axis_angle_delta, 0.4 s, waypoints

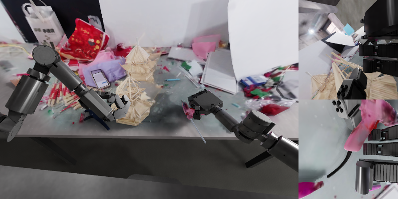R 545 -210 25, 0 1 -100, -100 5 0, 23, tips -60 -75 128, -67 -110 133, -36 -112 120, -6 -90 64. L 437 165 228, 90 -38 -19, -42 -85 -32, 1, tips -58 99 109, -54 108 107, -27 120 112, -11 105 33. Base. Head 5 50. Camera 61 6 679, 64 7 -77, 9 -100 -1

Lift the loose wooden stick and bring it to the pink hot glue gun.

right gripper: 1.0; thumb: 0.1 0.0 0.0; index: 0.0 0.0 0.0; middle: 0.0 0.0 0.0; ring: 0.0 0.0 0.0
left position: 0.3 -0.1 -0.2; gripper: 0.0; thumb: 0.0 -0.1 0.1; index: 0.0 0.0 0.0; ring: 0.0 0.0 0.0
base: 0.0 0.0 0.0
head: -0.1 -0.1
